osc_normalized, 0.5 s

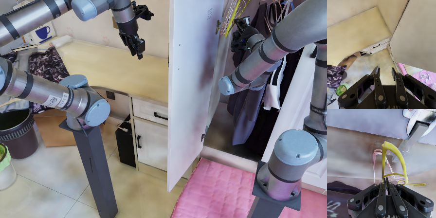R 519 -117 505, 79 60 13, -18 2 98, 5. L 157 212 446, 20 -11 -97, -41 -91 2, 41. Camera -686 -273 974, 70 30 -65, 40 -92 0

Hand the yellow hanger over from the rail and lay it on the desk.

[-0.111, -0.014, -0.004, 0.001, 0.062, 0.023, 0.99, -0.141, -0.053, 0.004, -0.027, -0.035, -0.084, 0.08]
